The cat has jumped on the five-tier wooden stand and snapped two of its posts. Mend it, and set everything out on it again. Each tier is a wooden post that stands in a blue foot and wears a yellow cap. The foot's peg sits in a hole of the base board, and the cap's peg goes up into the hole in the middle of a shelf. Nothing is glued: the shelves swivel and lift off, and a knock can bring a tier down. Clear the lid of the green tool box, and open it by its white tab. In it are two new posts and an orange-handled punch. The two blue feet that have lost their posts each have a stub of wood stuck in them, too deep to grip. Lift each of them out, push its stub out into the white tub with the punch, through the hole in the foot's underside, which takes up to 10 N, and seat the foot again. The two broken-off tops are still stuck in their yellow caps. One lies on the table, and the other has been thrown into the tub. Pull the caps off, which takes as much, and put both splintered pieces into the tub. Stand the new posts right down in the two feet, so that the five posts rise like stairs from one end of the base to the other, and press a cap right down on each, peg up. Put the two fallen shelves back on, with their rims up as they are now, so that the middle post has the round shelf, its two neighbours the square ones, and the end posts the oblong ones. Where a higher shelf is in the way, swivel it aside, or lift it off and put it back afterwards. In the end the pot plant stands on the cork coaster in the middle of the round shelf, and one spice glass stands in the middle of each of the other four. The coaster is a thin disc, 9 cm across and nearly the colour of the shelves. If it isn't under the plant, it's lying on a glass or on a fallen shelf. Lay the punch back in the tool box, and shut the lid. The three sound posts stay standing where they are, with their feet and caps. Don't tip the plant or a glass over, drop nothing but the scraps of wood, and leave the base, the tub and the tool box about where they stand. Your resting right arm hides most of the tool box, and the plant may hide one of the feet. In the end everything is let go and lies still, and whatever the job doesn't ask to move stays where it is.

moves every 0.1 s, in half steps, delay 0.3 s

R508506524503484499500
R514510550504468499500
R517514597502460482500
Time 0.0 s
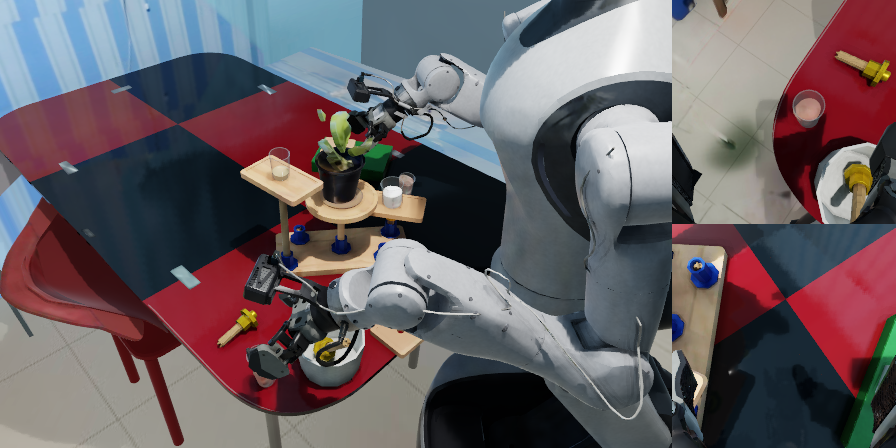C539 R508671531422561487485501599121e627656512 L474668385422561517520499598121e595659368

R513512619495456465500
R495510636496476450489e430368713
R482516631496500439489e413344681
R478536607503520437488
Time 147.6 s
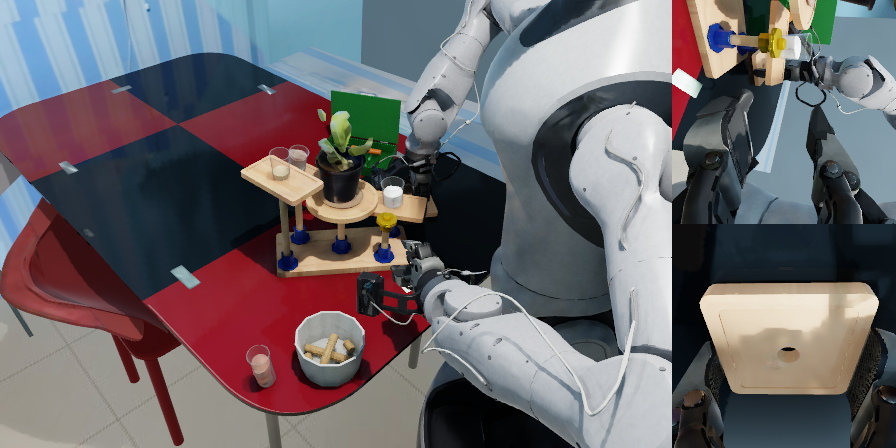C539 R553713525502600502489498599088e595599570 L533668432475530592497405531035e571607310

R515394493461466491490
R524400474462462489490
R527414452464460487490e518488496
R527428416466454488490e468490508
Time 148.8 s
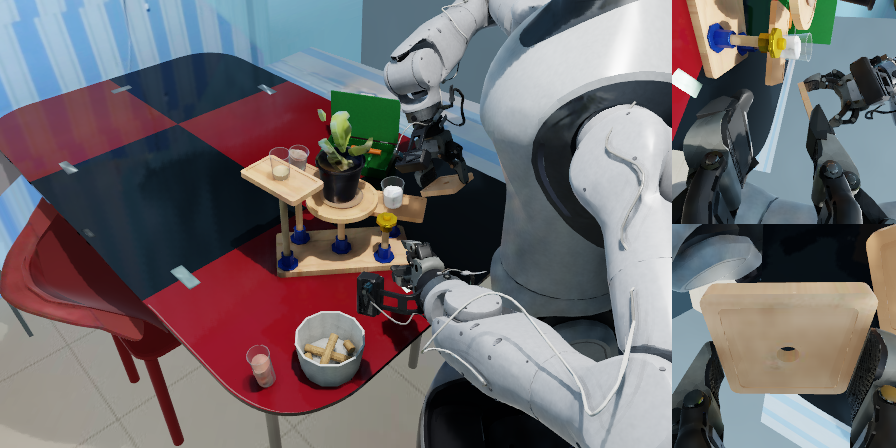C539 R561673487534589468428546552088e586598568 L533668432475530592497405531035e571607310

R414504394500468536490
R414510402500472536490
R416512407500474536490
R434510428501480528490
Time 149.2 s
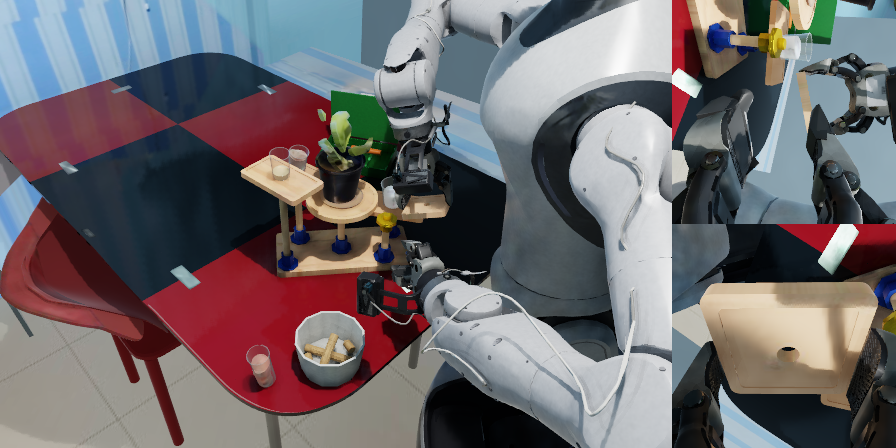C539 R546672465520595475408527529088e556601557 L533668432475530592497405531035e571607310

R453506447502484520490
R475504474500492511490
R491500490
hold
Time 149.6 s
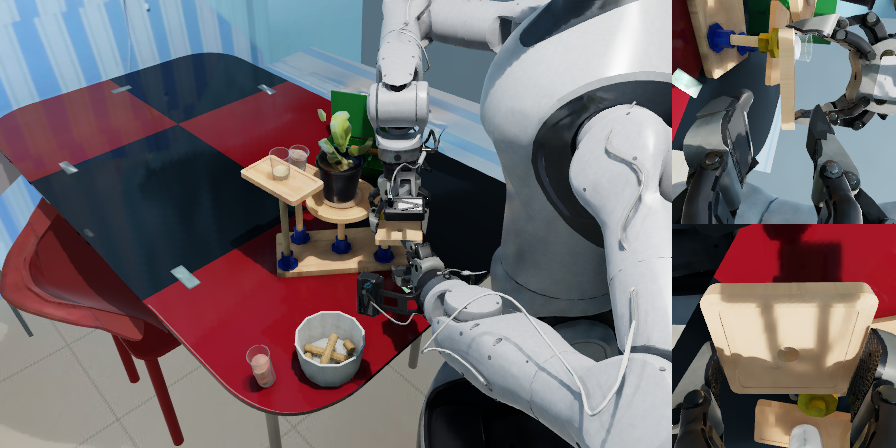C539 R532674449503597477401506514088e540602543 L533668432475530592497405531035e571607310

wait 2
L497506520500500500495
L494514540501498498495
L493514544
L494512536
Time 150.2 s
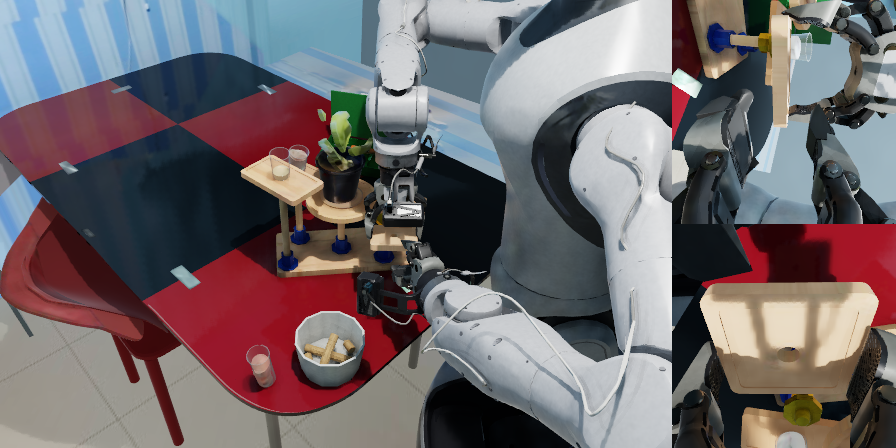C539 R530675447501597477401503511088e538602540 L533668433475530592497405531034e571608311

L493510525
L493506521
L494504511
L497500503
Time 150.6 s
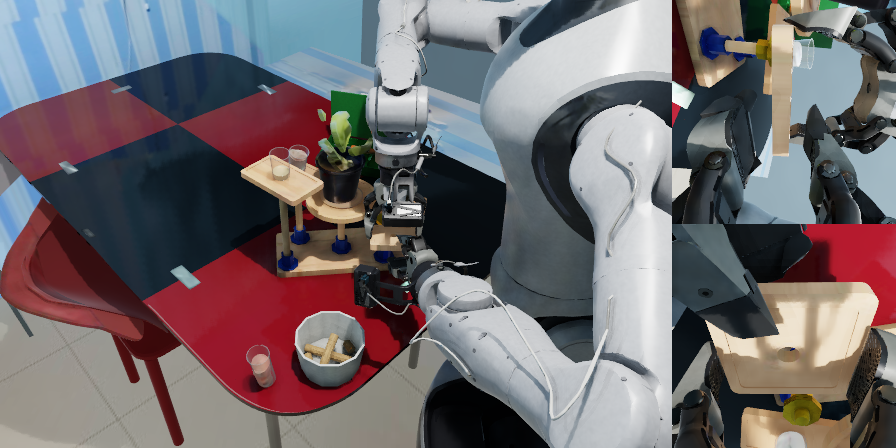C539 R530675447500597477401503511088e538602540 L532671440475530592496405530030e567614314

L496500499498500499469
L496500499498500499469
L497498501499500502482
L497498501499500502488
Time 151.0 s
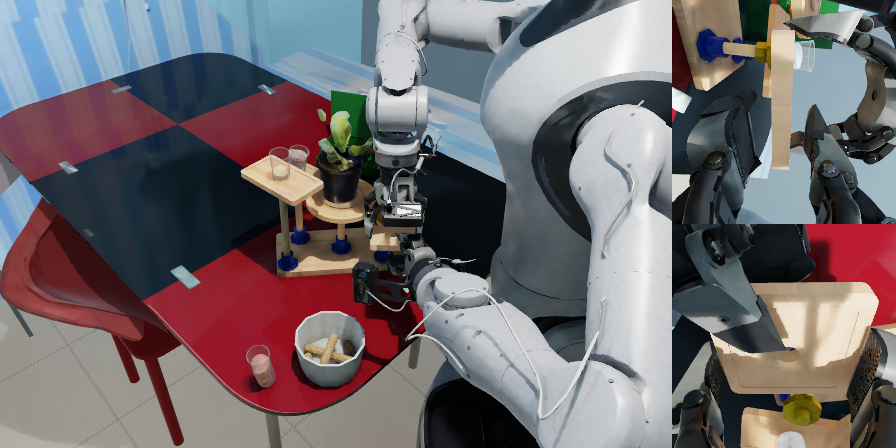C539 R530675447500597477401503511088e538602540 L532671442475530592495405530024e566617315

L498498499500500500488
L498498499500500500488
R500500500500500500517
R500500500500500500517
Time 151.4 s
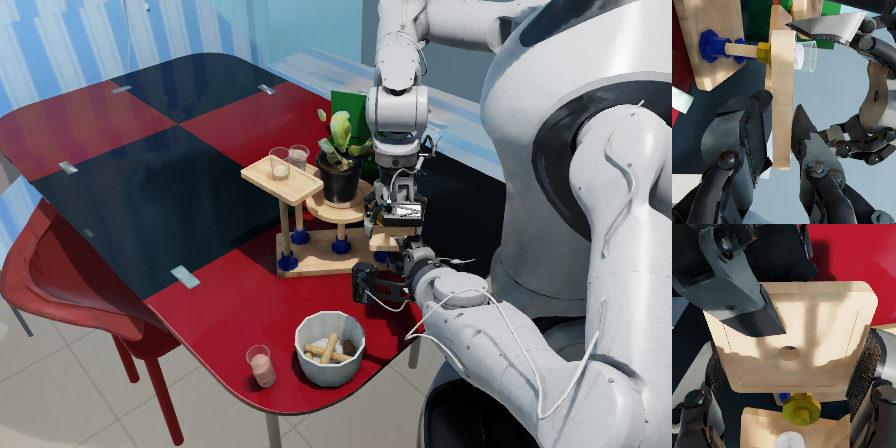C539 R529675447500597477401503511087e538602540 L532672442475531592496405531012e566617315

R500500500500500500515
hold
R500476506
R500450513
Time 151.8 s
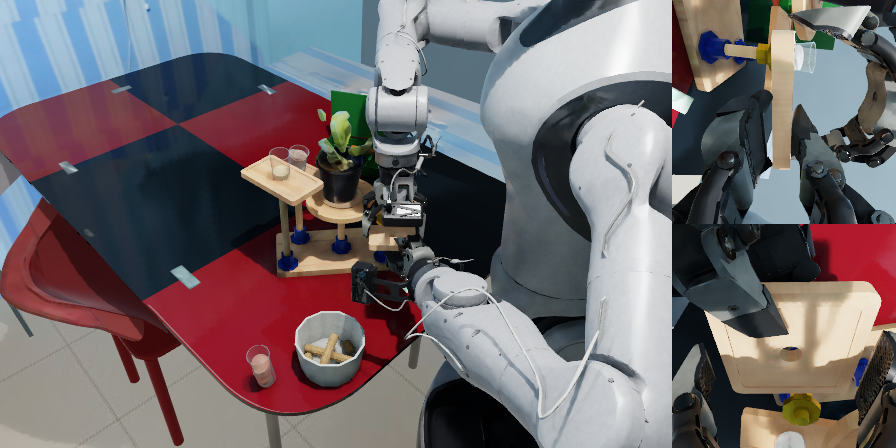C539 R529675447500597477401503511101e538601540 L531671442475531592496405531012e566616315

R514452522480498497500e545478558
R531468528461496495500e592500596
R553492572453500494460
R569506598449504495460
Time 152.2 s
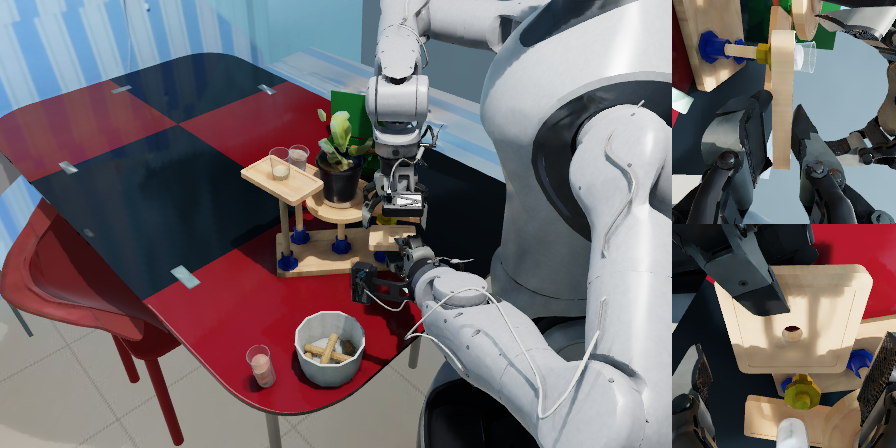C539 R530669448501597475401504511103e542600544 L532671442475531592496405531012e566616315

R544504628454514499460 L515502531510504491490
R509492639459522503467 L529504561521510482490
R478482636471530509479 L537508581525512477490
R465480630481534512490 L536516585522512474490
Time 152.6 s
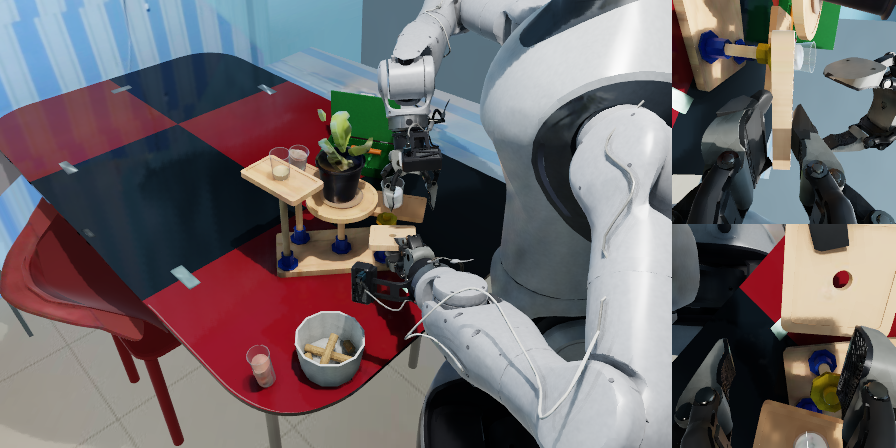C539 R540666460504582443400508504067e572600564 L532671443476530592495405530012e565618316

R471480600487528512500 L525514579514510477490
R479486579492522510500 L512514568507506481490
R492492540496510505500e532476492 L502512549501502490490e497540539
R497498516e507480498 L498508537e500530530
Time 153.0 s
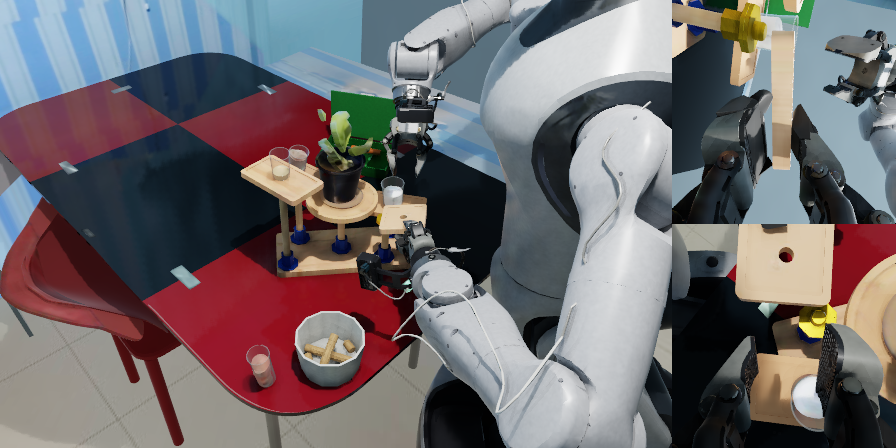C539 R536661487485567428402502522041e608594569 L539673460488517598479403515012e561630326

R503504503 L496504518
L500504506
L499504502
hold
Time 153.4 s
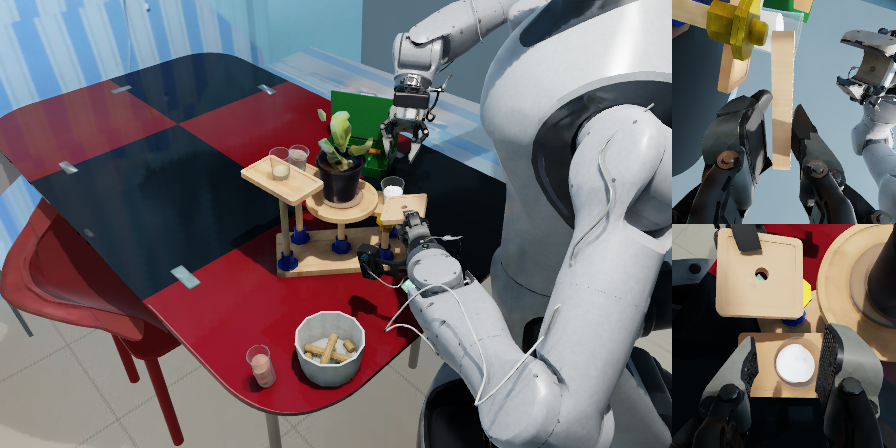C539 R535660492480566427403500526041e615591568 L539674467490517598475404514012e559635332

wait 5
L493504502
L487508502
L484508503
L482506504
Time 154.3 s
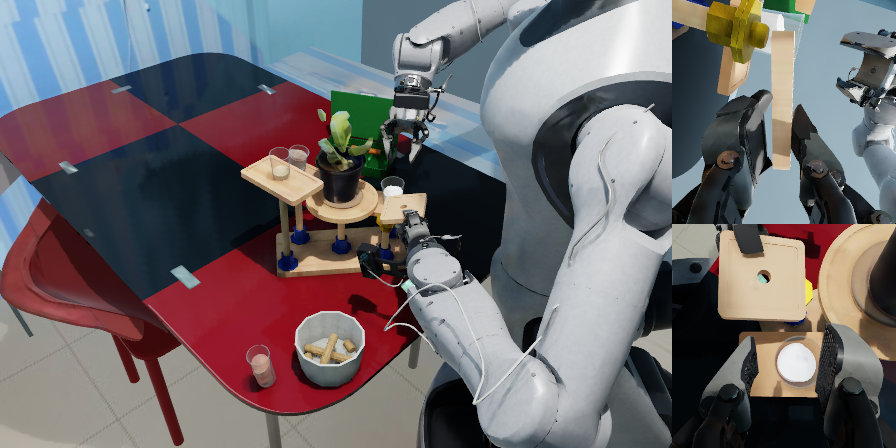C539 R535660492481566427403500526041e615591568 L539675468490517598475404515012e559636333

L481504506
L481502506
L481502506
L481502506
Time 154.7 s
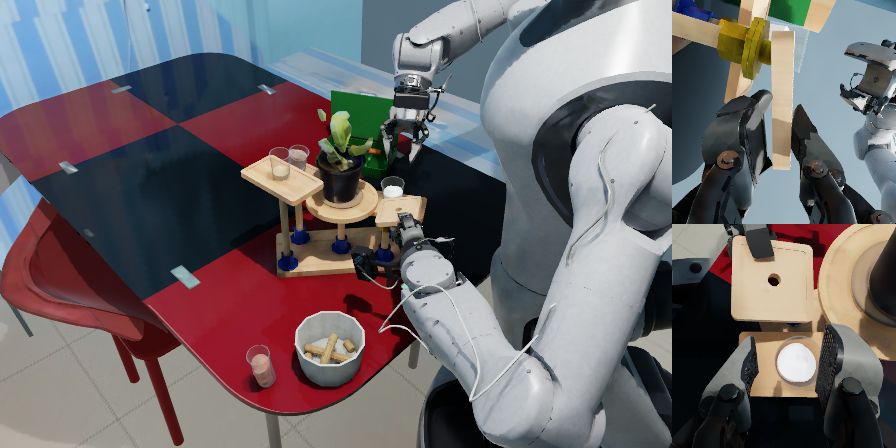C539 R535660492481566427403500526041e615591568 L536677469490518598475404515012e558637334

L479502505
L481502506
L488500504
L495498502
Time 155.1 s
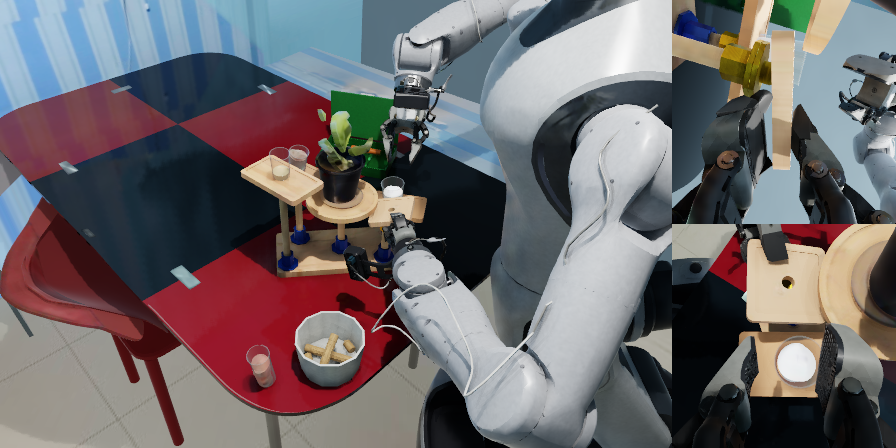C539 R535660492481566427403500526041e615591568 L533678470490518598475404515012e557637336

hold
hold
hold
hold
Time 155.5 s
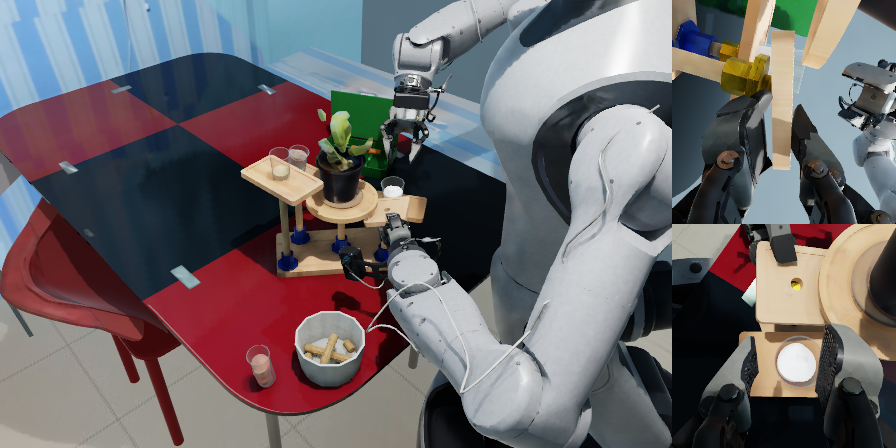C539 R535660492481566427403500526041e615591568 L531678470490518598475404515012e556638337

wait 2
L500500500502500505490
L500502500505500510490
L503508499504500512490
L504508499504500512490
L504508499503500510490
L504506499503500510490
L503506499503500510490
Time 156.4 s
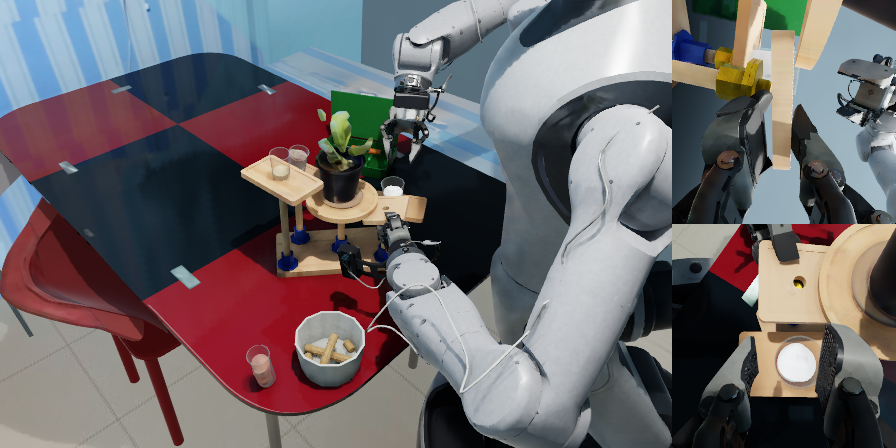C539 R535660492481566427403500526041e615591568 L530678470489514598482402511012e556638337

L504506499503500510490
L504508499503500510490
L504508499503500510490
L503508499501500509490
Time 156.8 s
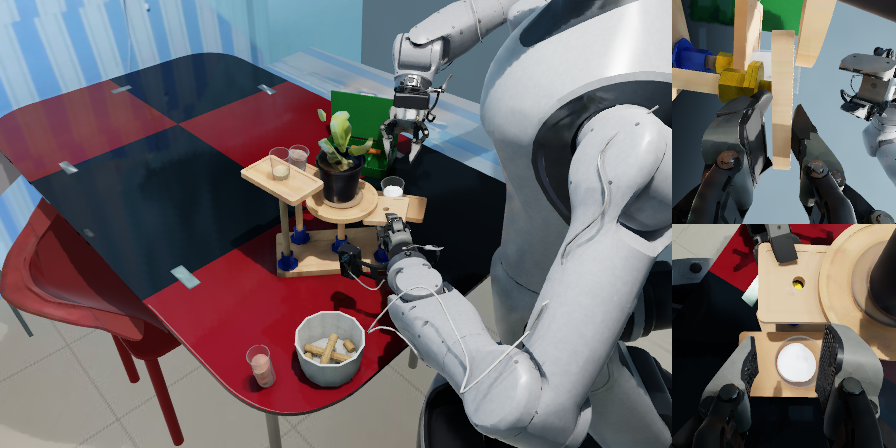C539 R535660492481566427403500526041e615591568 L530678470488510599489401509012e556639338

L504508501501500509490
L504508501504500508490
L504512499502500507490
L504510499
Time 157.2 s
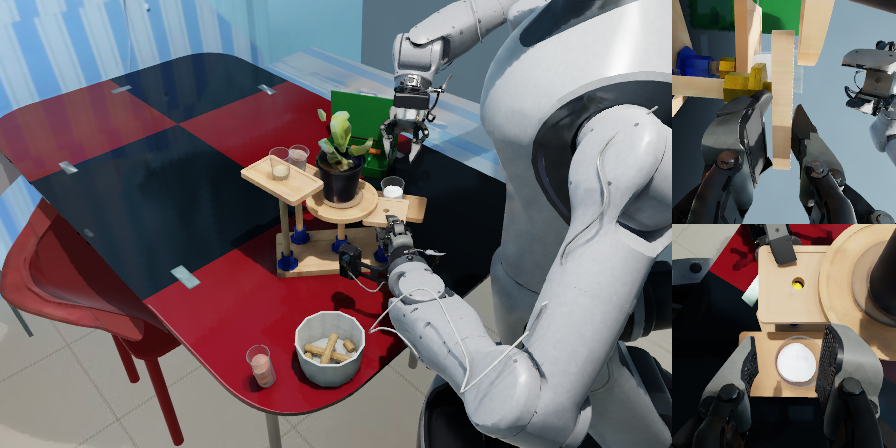C539 R535660492481566427403500526041e615591568 L530679470487508599496400507012e557640339

L504508499
L503508497
L503508497
L503508497
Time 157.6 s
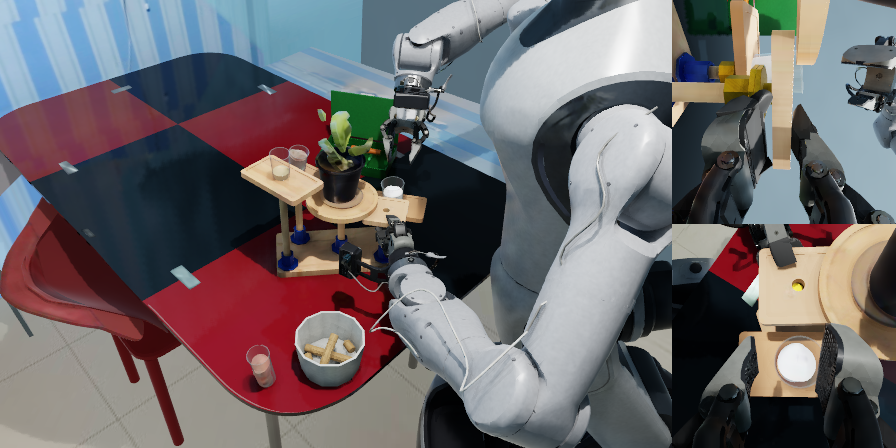C539 R535660492481566427403500526041e615591568 L530680471487506599500400506012e557641340

L503508497
L503508499
L503506499
L503506499
L503506499
L503506499
L503506499
L503506499
L503506499
L503506499
L503506499
L503502499
L503498499
L504498499
L504496499
L503498499
hold
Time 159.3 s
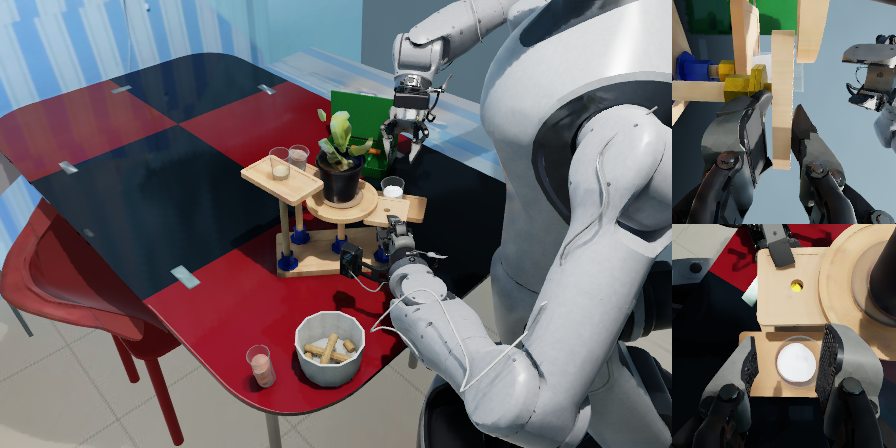C539 R535660492481566427403500526041e615591568 L531680471486506599500400506012e557641339

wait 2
L500496500
L500494500
L500494500
L500496500
L499494502
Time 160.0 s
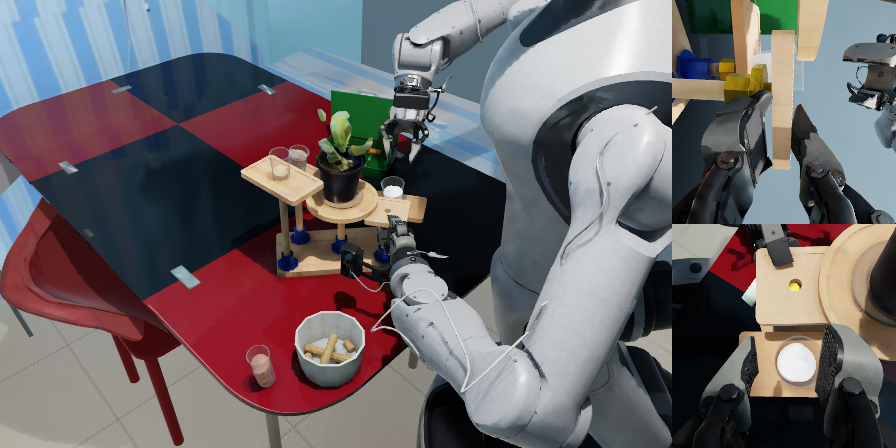C539 R535660492481566427403500526041e615591568 L531680470486506599500400507012e557640339

L499492504
L499492504
L499492502
L499494502
L497494501
L497496501
hold
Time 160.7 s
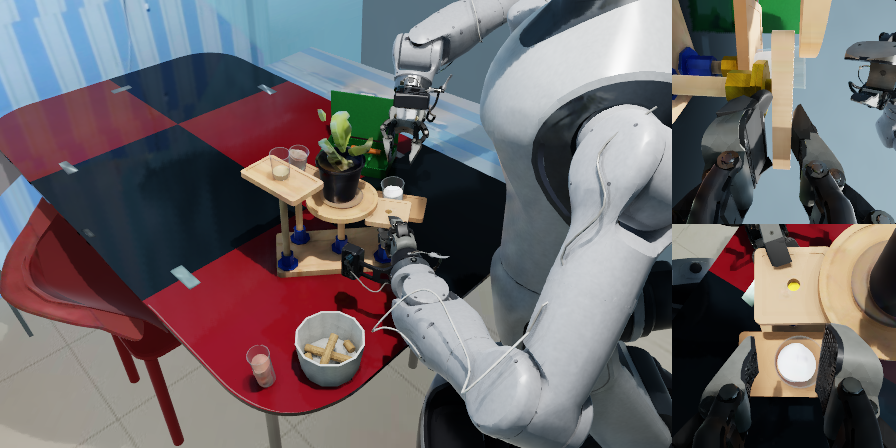C539 R535660492481566427403500526041e615591568 L531680470487507599500400507012e557640339

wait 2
L500502500
L500506500
L500510500
L500514500
L503510499
L503506499
